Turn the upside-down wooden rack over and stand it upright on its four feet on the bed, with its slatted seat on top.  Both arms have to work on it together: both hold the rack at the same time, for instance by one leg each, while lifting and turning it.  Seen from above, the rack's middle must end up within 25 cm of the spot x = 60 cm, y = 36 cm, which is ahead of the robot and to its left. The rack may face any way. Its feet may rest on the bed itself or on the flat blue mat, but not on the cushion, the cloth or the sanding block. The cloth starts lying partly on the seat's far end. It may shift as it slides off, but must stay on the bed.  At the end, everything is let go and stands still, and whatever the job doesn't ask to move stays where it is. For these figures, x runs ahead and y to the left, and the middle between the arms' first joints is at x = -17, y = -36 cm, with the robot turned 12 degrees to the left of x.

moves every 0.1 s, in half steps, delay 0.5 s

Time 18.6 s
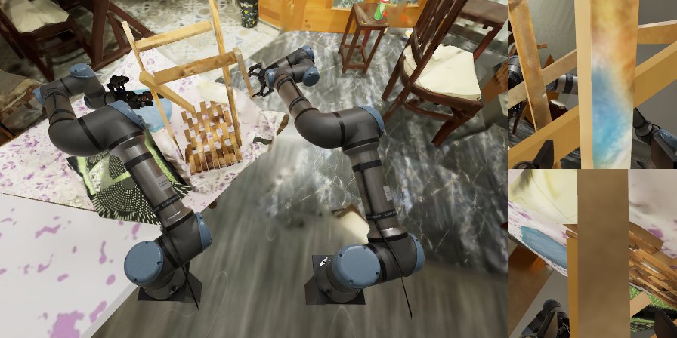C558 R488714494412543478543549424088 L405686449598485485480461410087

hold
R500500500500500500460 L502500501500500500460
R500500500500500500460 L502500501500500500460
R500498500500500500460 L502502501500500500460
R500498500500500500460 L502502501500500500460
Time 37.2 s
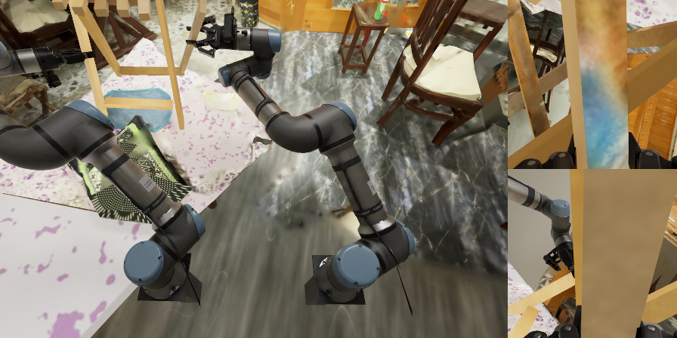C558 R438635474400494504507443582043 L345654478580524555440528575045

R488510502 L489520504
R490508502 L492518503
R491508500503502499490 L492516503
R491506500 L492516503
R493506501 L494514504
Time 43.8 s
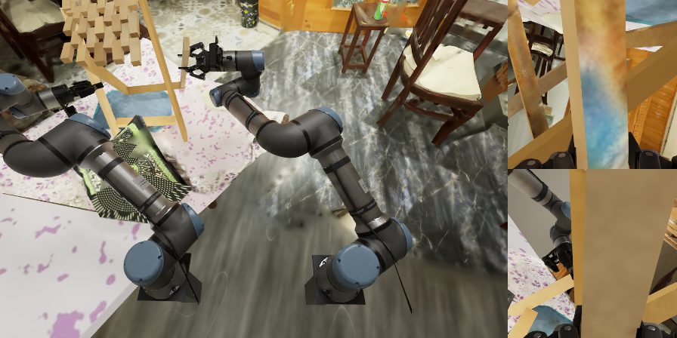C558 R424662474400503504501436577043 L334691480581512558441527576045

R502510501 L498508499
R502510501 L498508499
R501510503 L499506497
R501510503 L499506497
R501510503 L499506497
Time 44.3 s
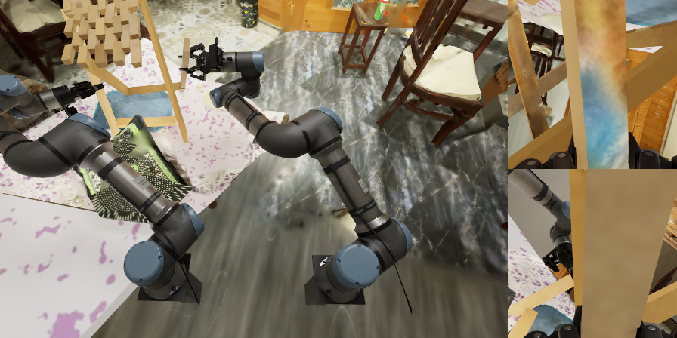C558 R424663475400503504501436577043 L334692481581512558441527576045

R501510503 L499506497
R501510503 L499506497
R501510503 L499506497
R501510503 L499506497
R501510503501500498540 L499506497498500499540
R501510503501500498540 L499506497498500499540
R503510503501500498540 L499506497498500499540
R503510503498500499540 L499504497500500500540
R503508503498500499540 L499504497501500498540
R501506503498500499523 L499502497501500498524
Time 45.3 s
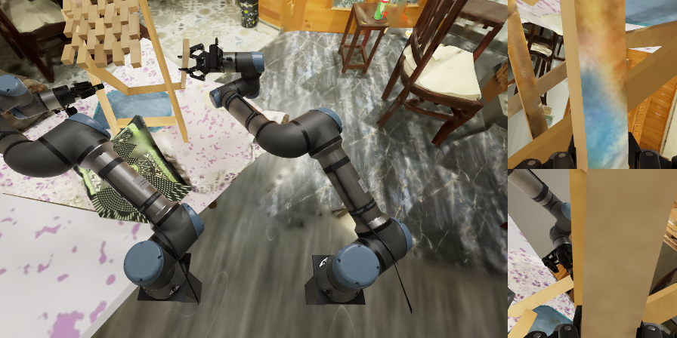C558 R424663474400502503501435576043 L334692481581511558441527576045

R501506503498500499507 L499502497501500498508
R501506503498500499505
R502506501
R502506501
R502506501
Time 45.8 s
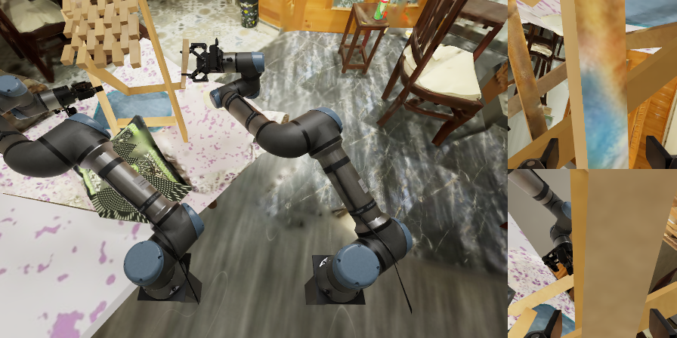C558 R424664474400503504501435576080 L334693481581512558441527576080

R502506501
R500504500
hold
hold
hold
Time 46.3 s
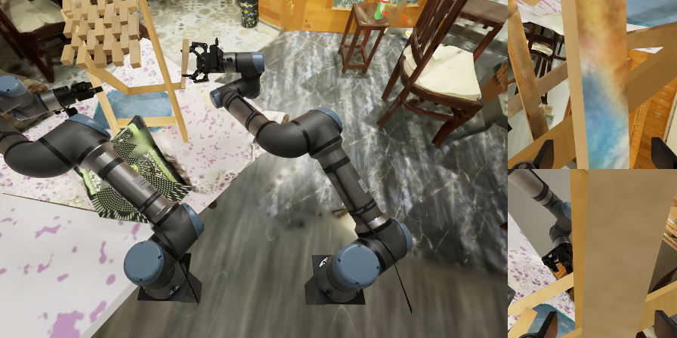C558 R424664475400503504501435576087 L334693480581511558442527576087

R511500500 L495500496
R524500500 L488498493
R535498500 L481498488
R545494498 L477496483
R547492497 L476496481
R547492497 L476496481
R538492497 L480496485
R536492498 L480496485
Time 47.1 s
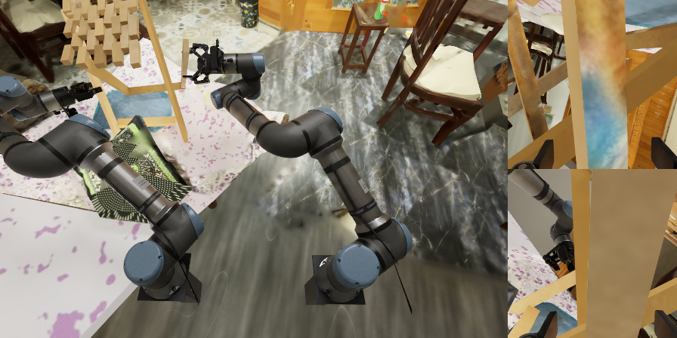C558 R425665475400503504501436577087 L333693480581511558441528576087

R533492499 L482496486
R533492499 L482496486
R533492499 L483496488
R531492498 L485496489
R528492497 L487498490
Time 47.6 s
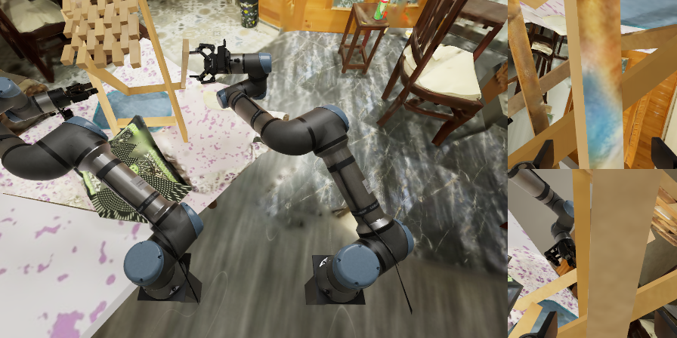C558 R432665474400503504501436577087 L329692477581511558441528576087

R525492498 L487498490
R522492499 L489498491
R520492498 L491498492
R518492499 L491498492
R518494499 L492498492
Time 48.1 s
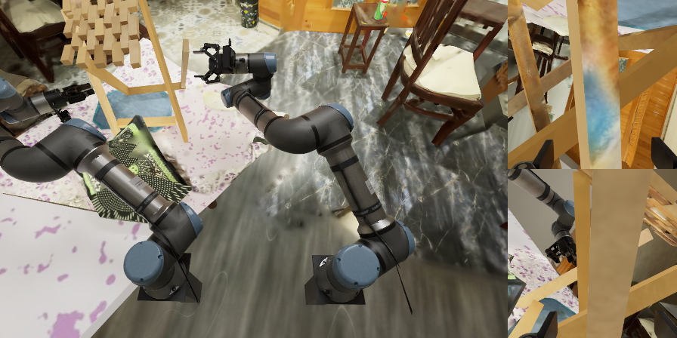C558 R436665474400503504501436577087 L327692476581511558441528576087

R516494498 L492498494
R514494497 L493498495
R513494499 L493498495
R512492498 L495498496
R512492498 L495498496
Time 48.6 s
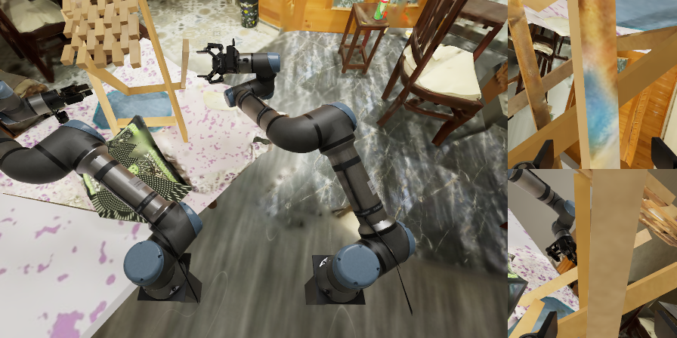C558 R440665474400503504501436577087 L325692474581511558441528576087

R510492498 L495498496
R510492498 L495498496
R509494500 L495498496
R509494500 L497498497
R509494500 L497498497
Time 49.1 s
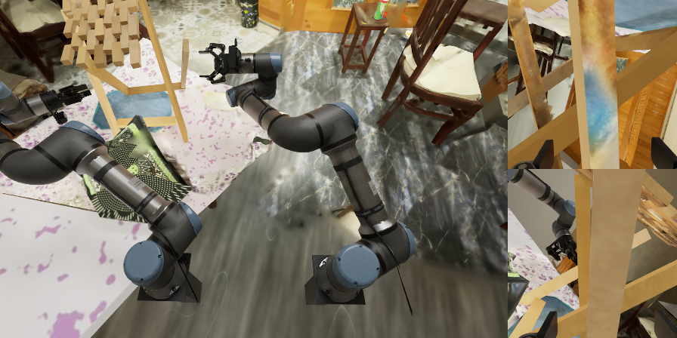C558 R441665474400503504501436577087 L324692474581511558441528576087

R510494498 L497498497
R510492498 L495498496
R512492498 L495498496
R509492500 L497498497
R507494499
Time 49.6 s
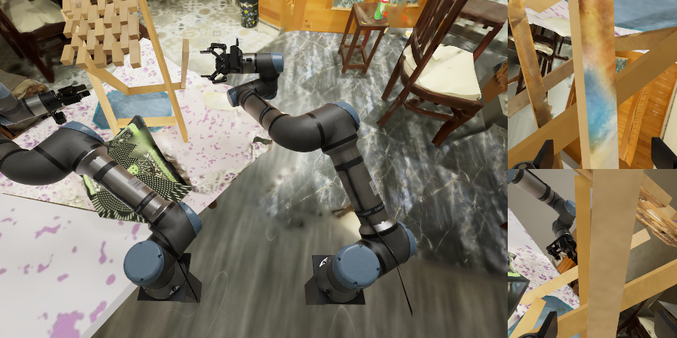C558 R443665474400503504501436577087 L323692473581511558441528576087

R504494500
R503494499
R503494499
R501494498
R501494498
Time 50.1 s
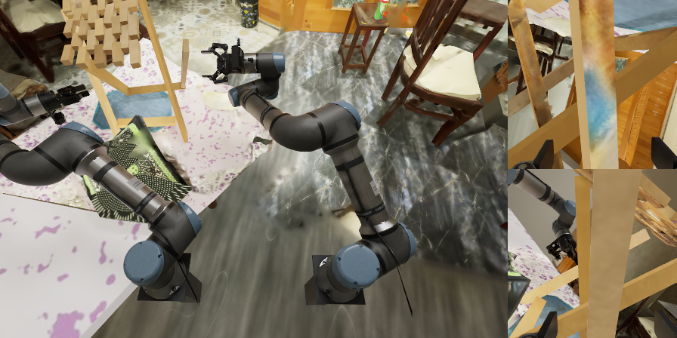C558 R444665474400503504501436577087 L323691473581511558441528576087

R501492498
R500494500
R500494500
hold
hold
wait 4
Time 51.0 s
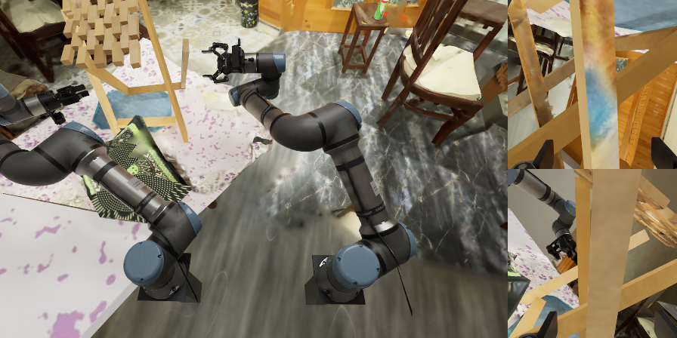C558 R444664474400503504501436576087 L323691472581511558441527576087

hold
hold
hold
hold
hold
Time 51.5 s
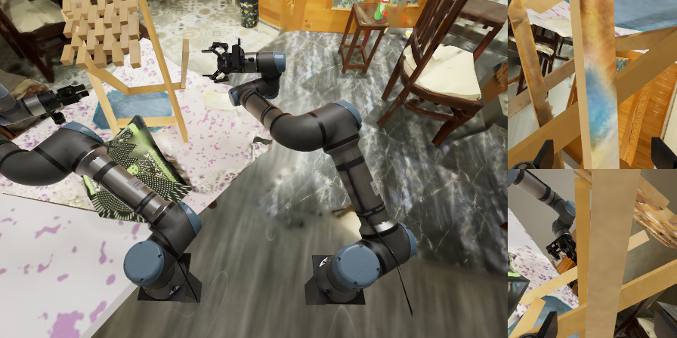C558 R444664474400503504501435576087 L323691472581511558441527576087

hold
hold
hold
hold
hold
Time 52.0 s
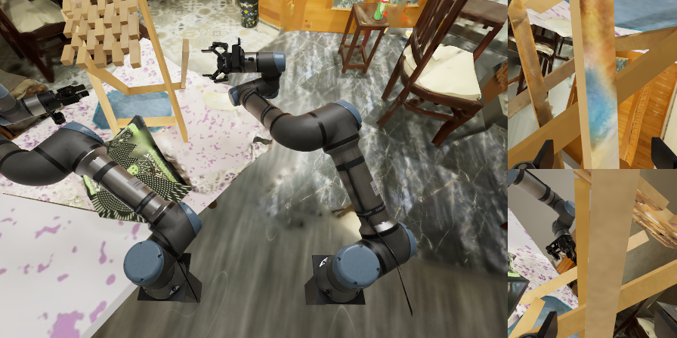C558 R444664474400503504501435576087 L323691472581511558441527576087

done
